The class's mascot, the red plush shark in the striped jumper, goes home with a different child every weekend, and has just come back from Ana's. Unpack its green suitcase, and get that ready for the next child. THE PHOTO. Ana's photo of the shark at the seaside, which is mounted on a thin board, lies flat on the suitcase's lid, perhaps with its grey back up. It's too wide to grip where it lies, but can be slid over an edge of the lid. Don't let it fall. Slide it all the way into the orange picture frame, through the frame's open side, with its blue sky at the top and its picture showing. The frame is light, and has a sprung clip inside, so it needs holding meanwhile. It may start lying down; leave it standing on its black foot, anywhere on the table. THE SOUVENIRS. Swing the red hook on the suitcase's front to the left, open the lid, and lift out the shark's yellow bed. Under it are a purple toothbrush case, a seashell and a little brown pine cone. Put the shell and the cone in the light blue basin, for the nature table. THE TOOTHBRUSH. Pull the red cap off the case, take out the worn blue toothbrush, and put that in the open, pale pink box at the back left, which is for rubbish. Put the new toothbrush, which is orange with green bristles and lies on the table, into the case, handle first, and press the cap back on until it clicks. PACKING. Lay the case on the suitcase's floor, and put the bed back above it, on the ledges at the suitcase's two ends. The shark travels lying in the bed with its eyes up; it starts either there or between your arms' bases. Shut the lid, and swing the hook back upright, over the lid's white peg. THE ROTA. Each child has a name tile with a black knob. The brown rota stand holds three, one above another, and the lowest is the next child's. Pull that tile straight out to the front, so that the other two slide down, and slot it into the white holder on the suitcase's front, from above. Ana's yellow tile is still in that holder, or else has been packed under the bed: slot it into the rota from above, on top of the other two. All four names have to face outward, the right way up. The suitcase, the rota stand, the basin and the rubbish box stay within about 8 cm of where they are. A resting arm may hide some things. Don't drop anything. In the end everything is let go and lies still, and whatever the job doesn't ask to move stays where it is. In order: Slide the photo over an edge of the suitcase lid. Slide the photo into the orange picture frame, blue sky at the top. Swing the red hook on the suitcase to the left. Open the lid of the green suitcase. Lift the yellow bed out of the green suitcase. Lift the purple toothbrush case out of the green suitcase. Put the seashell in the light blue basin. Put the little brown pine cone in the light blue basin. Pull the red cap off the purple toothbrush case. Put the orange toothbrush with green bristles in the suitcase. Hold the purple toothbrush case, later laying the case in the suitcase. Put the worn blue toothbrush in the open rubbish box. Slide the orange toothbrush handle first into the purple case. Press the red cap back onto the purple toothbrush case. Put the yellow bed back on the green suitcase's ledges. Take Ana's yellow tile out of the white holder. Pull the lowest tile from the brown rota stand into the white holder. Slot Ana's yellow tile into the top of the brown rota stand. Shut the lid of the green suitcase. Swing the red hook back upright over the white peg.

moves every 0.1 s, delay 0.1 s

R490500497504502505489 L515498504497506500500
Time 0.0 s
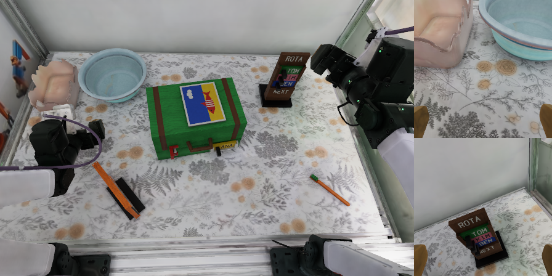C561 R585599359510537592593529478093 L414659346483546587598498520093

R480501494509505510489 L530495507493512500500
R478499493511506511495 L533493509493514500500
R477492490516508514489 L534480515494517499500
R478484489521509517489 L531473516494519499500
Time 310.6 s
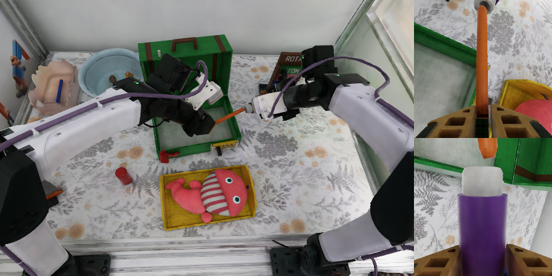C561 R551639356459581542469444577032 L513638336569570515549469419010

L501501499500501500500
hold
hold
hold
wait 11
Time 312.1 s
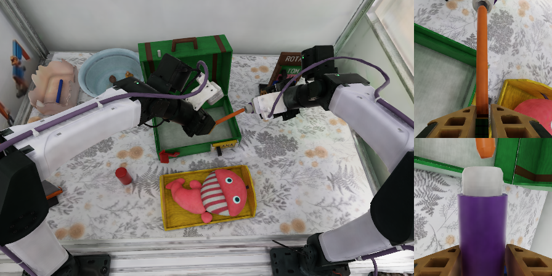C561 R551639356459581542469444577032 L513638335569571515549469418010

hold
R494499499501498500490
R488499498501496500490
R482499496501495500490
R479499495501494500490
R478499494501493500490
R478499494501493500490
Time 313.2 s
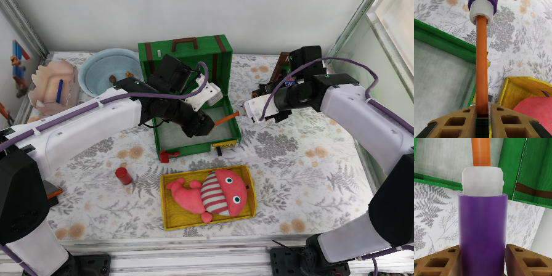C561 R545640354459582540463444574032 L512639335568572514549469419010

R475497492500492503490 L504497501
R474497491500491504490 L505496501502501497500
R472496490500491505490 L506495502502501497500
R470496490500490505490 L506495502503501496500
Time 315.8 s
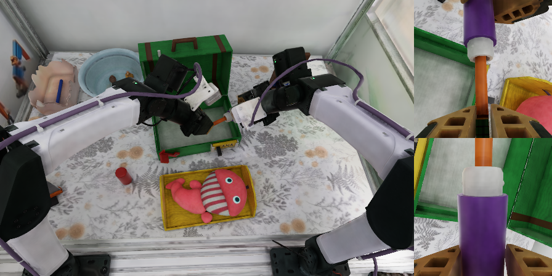C561 R535640351453581535457444571032 L512639336572568512543469415010

hold
hold
hold
hold
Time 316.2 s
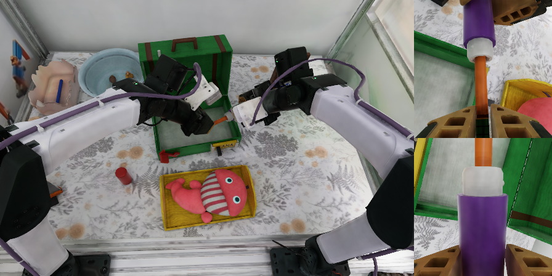C561 R536639351453581536457444571032 L513639337573567512542469415010

L498501499
L498501499
R498499500 L498500499
R498499500 L498500499
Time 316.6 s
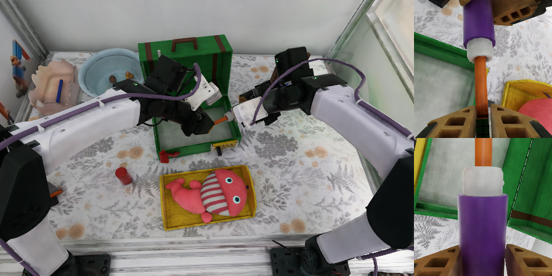C561 R536639351453581536457444571032 L513639337574566512542469415010

L502500501498498503500
L506501503496496505500
L509500506496495505500
L512501507496495505500
L512502507497496504500
L511503506498497503500
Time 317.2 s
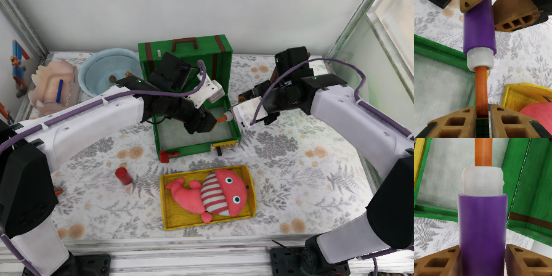C561 R535639351452580536457443570032 L515638338573567513544469416010

L511503506498499502500
L511502506499500501500
L513502506
L510502504
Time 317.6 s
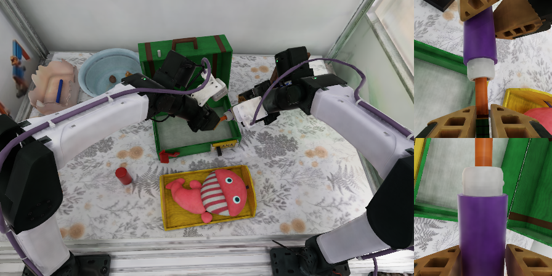C561 R535639351452580536457443570032 L517638339573567513544469415010

L508502503
L507502502
L507502502
L507502502
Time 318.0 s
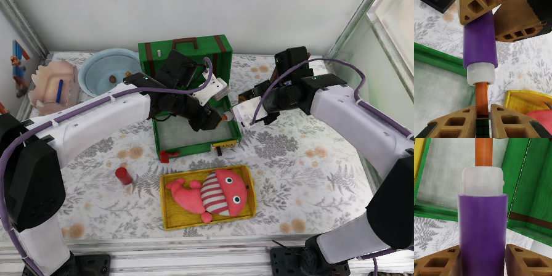C561 R535639351452580536457443570032 L518638340573567513543469415010

L505502501
L502502500
hold
L500502499
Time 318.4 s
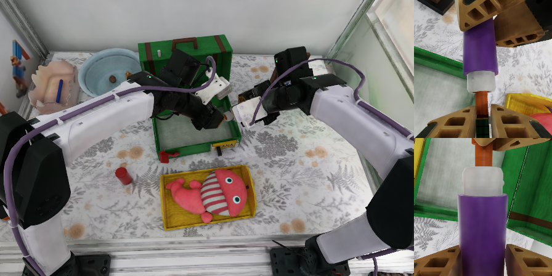C561 R535639351452580536457443570032 L519638341573568512543469415010

L500502499
hold
hold
hold
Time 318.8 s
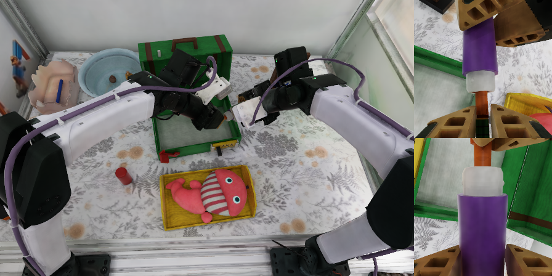C561 R535639351452580536457443570032 L519639340572568512544469416010

L500501500500500500520
L500501500500500500520
L499501501500500500511
R504501500 L496499504
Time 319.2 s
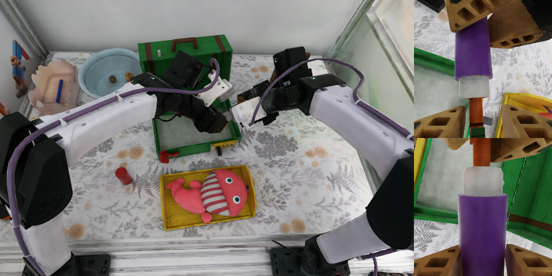C561 R534639351452580535457443570032 L520639339572568511543469415029

R504501500 L495498504
R504501500 L496498503
R503501500 L497498502
R502501500 L497498502
L495495499501501498500
L494491495501503497500
L482488487501504498500
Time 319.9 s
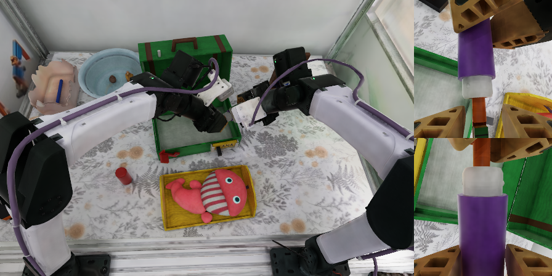C561 R534639350452580535457443570032 L520639340572568511543468416030

L471486479501505499500
R503500501 L460486476502503503500
R504500501 L455486477503502505500
R504500501 L465489480502502505500
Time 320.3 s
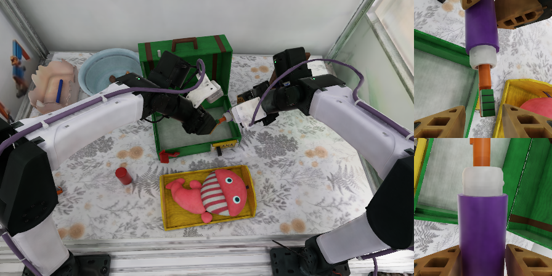C561 R534639350452580535457443570032 L511638337571569511543469415030

R506496498497500498490 L464502479501501510507
R507491494493499497490 L461512477500501515507
R508487492491499497490 L453518474499500518500
R507479497492499497490 L449517474499500520507
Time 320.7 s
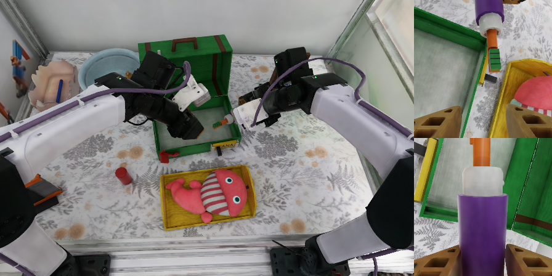C561 R536639349453582532455446572032 L502638333566574511545472415036

R506481499493499498490 L448515473499501520507
R506485499492499498490 L449515472499502520500
R505485503493499498490 L448516470498502521506
R504482507495500499490 L447517470498502521506
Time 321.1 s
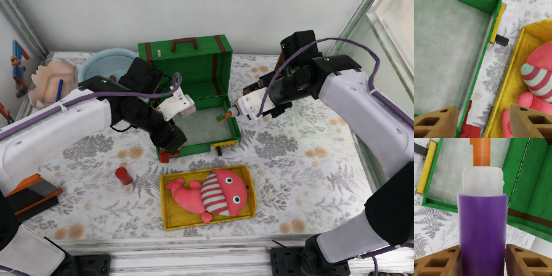C561 R537631349454584530454449573032 L490642328553584510550478416044

R502480511498500500490 L448516470498503521500
R501488506 L447516470497503521500
R499496503 L446515471497503522500
R498502500496499499490 L447514471497503521500
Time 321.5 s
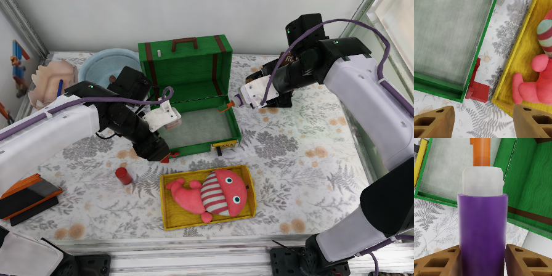C561 R538624352454584530454449573032 L477647322539592508552485416048

R498502501497499499490 L447513472497504521500
R498501503 L450512472496504520500
R498501504 L454511474496504519500
R498501504 L459510475496504517500
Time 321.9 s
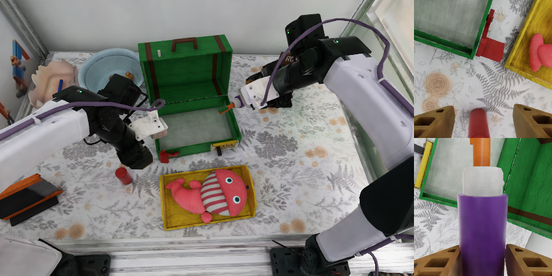C561 R538625351455584529454450573032 L465651318524597506553492416048

R498501504 L464508477496503515500
R499501503 L469507478496502512500
L473506479496502511500
L475505480496502510500
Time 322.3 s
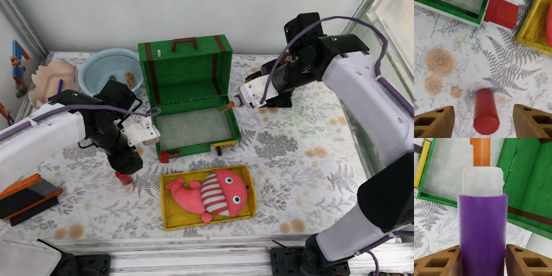C561 R538625352455585528454451574032 L458653315514599504553496415048

L477504481496501509500
L478504481496501508500
L478504480495501508500
L479503480495501508500
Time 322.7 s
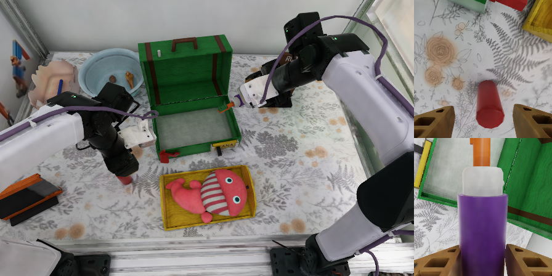C561 R538625352455585528453451574032 L455655314510599503554497416048

L481502480496501507500
L484501481496502507500
L486500481496502506500
L487499483497502505500
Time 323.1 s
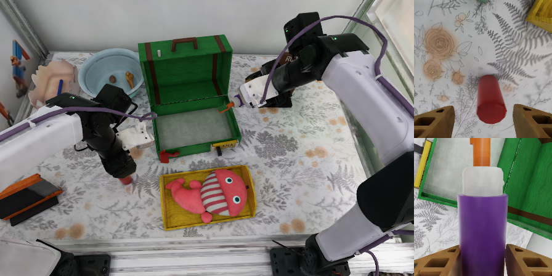C561 R538625352455585528453451574032 L453656314508600502555497416048

L487499483497502505500
L487499483497502505500
L489500486497501504500
L493501490497501503500
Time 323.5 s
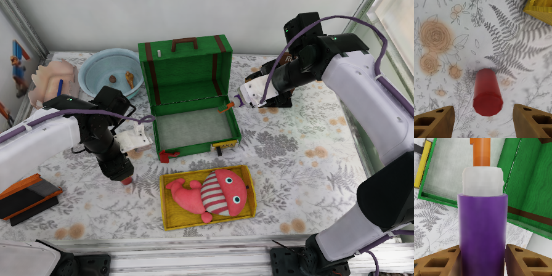C561 R538625352455585528453451574032 L452655311507600501554497416048

L496502495498501502500
L498501498
hold
hold
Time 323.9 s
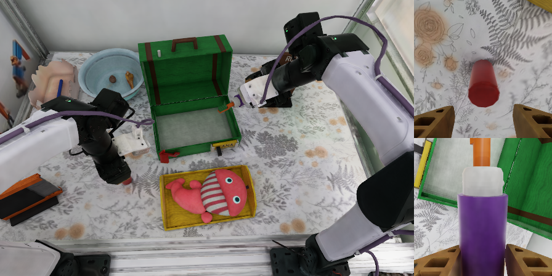C561 R538625352455585528453451574032 L450655309504600499553497415048

hold
L503510504501501499500
L506518506502502499500
L508522510503502499500
L510521515505502498500
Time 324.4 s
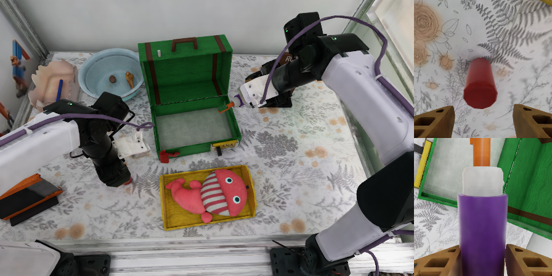C561 R538625352455585528453451574032 L450658308504600498552496415048

L511519517505503498500
L508518512503502499500
L506515508
L504514505501501500500
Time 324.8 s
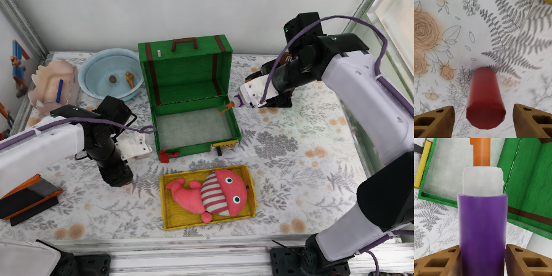C561 R538625352455585528453451574032 L450662310504600500551497414048

L503513503500501500500
L503513503
L503513502499500500500
L504511503
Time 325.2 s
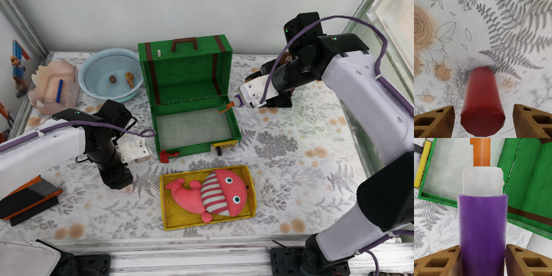C561 R538625352455585528453451574032 L450664308504600499551497414048

L505508505
L505507506
L505507506
L505507506
L505507506
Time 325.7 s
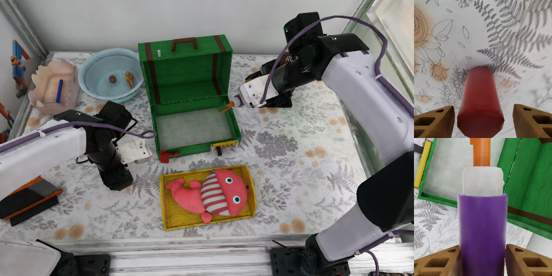C561 R538625352455585528453451574032 L450665308504600498551496414048

L504505505
L503502504
L502501503
L502501501
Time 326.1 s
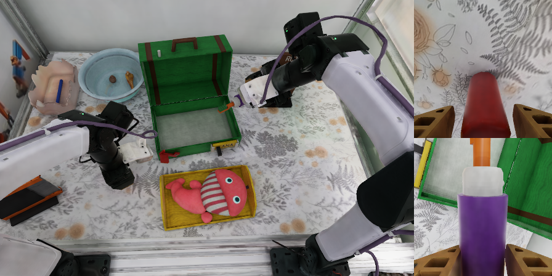C561 R538625352455585528453451574032 L450666309504600498551497414048

L501500500
hold
hold
hold
L500500500500500500460
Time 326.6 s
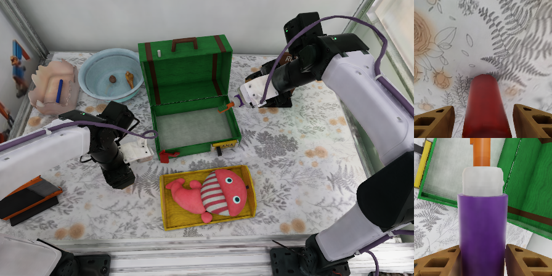C561 R538625352455585528453451574032 L451667310504600499551497414048

L500500500500500500460
L500500500500500500468
L500500500500500500468
L500500500500500500468
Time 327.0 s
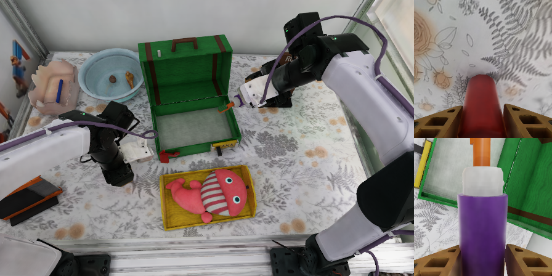C561 R538625352455585528453451574032 L451667310504600499551497414032

L505479502502498497490
L510457504503497494490
L519449508508495489490
L526447511514494483490
L528457505514494480490
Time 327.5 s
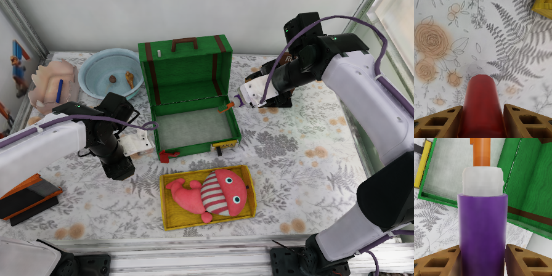C561 R538625352455585528453451574032 L453659313507600505553500415032

L530464504514494479490
L532467508516495477490
L535467511519495476490
L537466515521495474490
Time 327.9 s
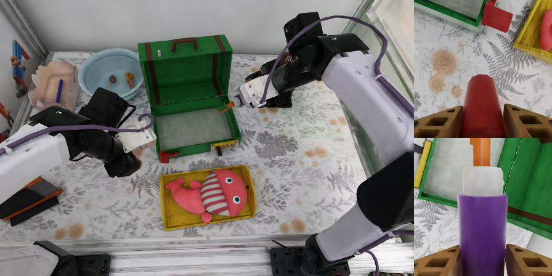C561 R538625352455585528453451574032 L460649313522596519557503418032

L539463519522496473490
L540463521523496472490
L541462522524496471490
L541461522524496471490
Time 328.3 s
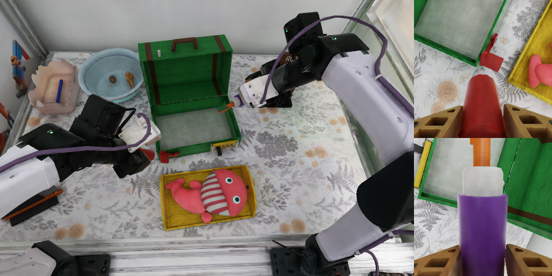C561 R538625352455585528453451574032 L469644316537585536561507421032

L540458524525496470490
L539458525526495470490
L537458524526495470490
L536456521526495469490
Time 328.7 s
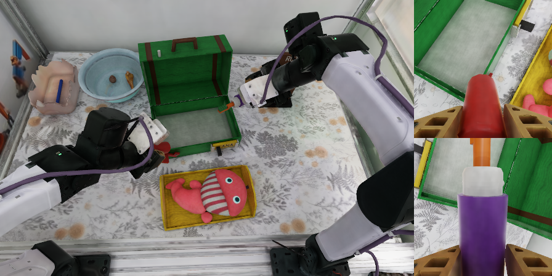C561 R538625352455585528453451574032 L478642319551570550565507424032

L534452520526495469490
L532447517527495468490
L530444514527496468490
L527443511526496467490
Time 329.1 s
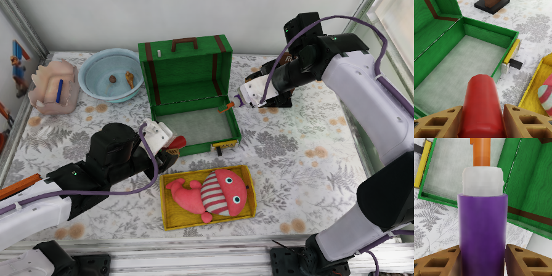C561 R538625352455585528453451574032 L488639321563548561567505426032

L524442509525496467490
L520441506524497468490
L516439504523497468490
L515444505520498471490
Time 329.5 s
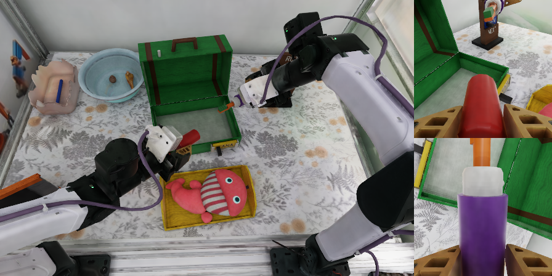C561 R538625352455585528453451574032 L496634321570525567569502427032

L514451505517499475490
L509458505514499480490
L505463506511498485490
L503466507510498488490
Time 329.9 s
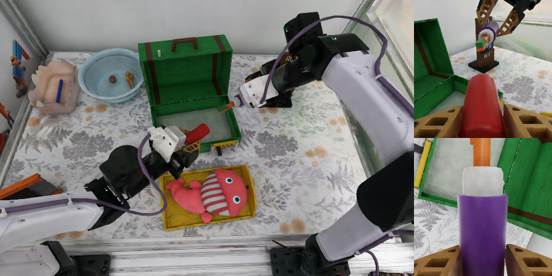C561 R538625352455585528453451574032 L501629322573509568568499427032

L504471508509498490490
L506473509508498492490
L507471510508498492490
L507467511509499492490
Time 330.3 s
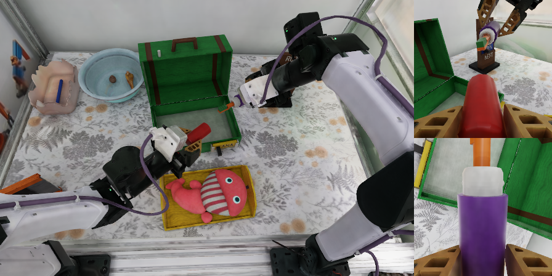C561 R538625352455585528453451574032 L502631323572508569569499428032

L505467509509499491490
L503469507509499492490
L502469506509499492490
L502468506509499492490
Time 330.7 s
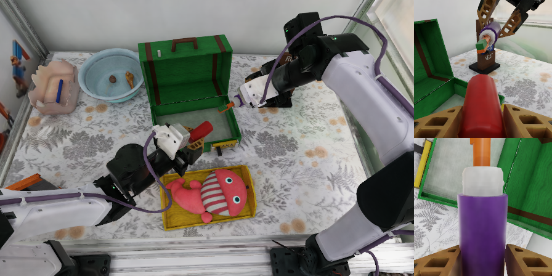C561 R538625352455585528453451574032 L503631324572508569569499428032

L502468506509499491490
L502468506509499491490
L501471504508499492490
L500478502506499494490
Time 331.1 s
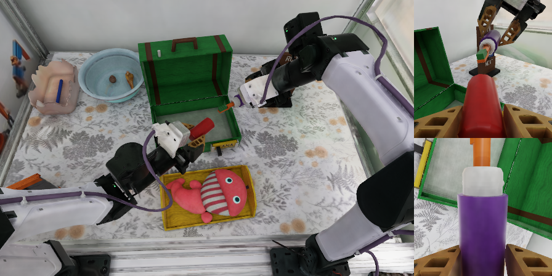C561 R538625352455585528453451574032 L504627325572503569569499428032

L499486501504499497490
L499492501
L499495501
L499497500
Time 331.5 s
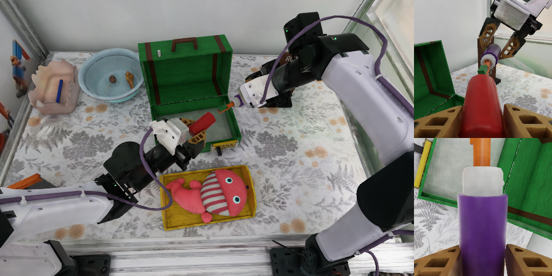C561 R538625352455585528453451574032 L504623326572498569569500428032

hold
hold
R489500496500497500490
R478500491500494500490
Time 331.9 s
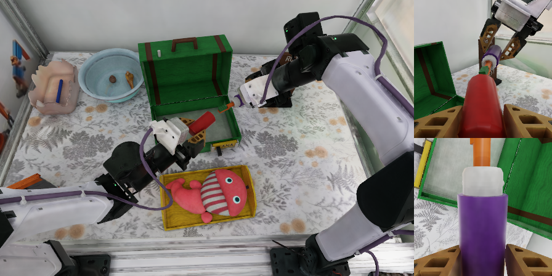C561 R538625352455585528453451574032 L504623326572498570570500428032

R478500491500494500490
R478500490500493501490
R482500492500494501490
R482500492500494501490
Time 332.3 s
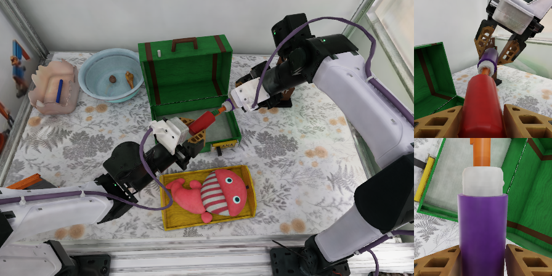C561 R531625349454585525448451571032 L504623326572497570570500428032

R484500492500495501490
R486500493500496501490 L500502500
R488500493499496501490 L500502500
R485500491499496501490 L501502500
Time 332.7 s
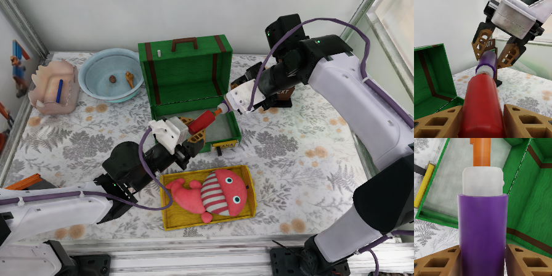C561 R529625348453585524446451569032 L504622326571497570570500429032

R483500490499495502490 L501502499
R481500488498494502490 L501501499
R479500486497493503490
R479499485497493504490
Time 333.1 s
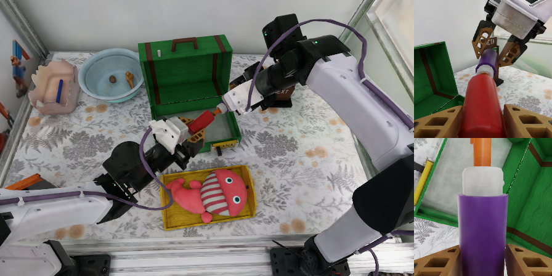C561 R528625348455586526445451567032 L503623326571498571571500429032

R479499485496493505490 L501499499
R480499485496493505490 L501498499
R480499485496493505490 L501498499
R480499485496493505490 L502498498
R480499485496494505490 L502498498
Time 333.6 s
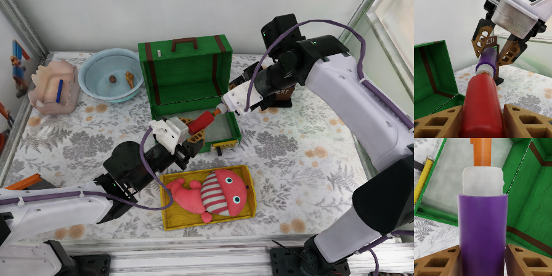C561 R528625349456586526444451567032 L503623326570499571571500430032

R481500485495494505490 L501498499
R481500484495494506490 L501498499
R481500484495494506490 L501498499
R481500484495494506490 L501498498
R488500488495496506490 L501499498
R495500491495498506490 L501500498
R499500493495499506490 L501501497
R500500494495500506490 L501501497500502499490
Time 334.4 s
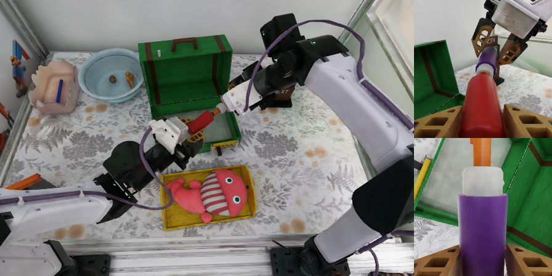C561 R528625349456586527444451566032 L503623326570499571571500430032

R503500496495501505490 L501502497
R506501497495501504490 L500503497
R508501498495502504490 L500504497
R509501499496502504490 L500505497
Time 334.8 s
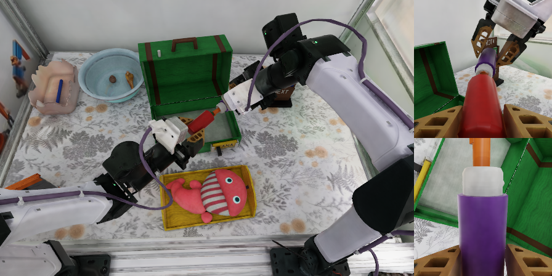C561 R528625349454585526445450567032 L503623326571498571571500429032

R510501500496503503490 L500506497
R508502498497502502490 L500505499
R504502497497501501490 L500504500
R503502496497501501490 L500505500
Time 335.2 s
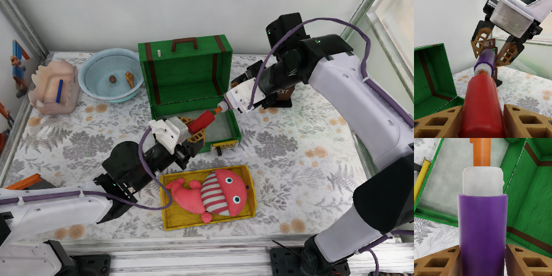C561 R529624349453585526446450568032 L504622326571497570570500429032

R503502496497501501490 L501505500
R504502497497501501490 L501505499
R505502497497501501490 L501504499
R504502497497501501490 L501505499
R503502497497501501490 L501505499
R504502497 L500504500
R503502498 L500505500
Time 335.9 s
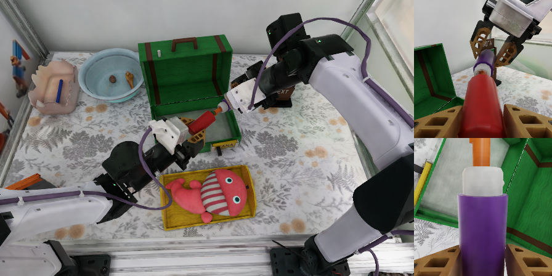C561 R529624349453585525446450568032 L504622326572497569569500428032

R502501499 L500504500
L500504501
L500504501
L500504501
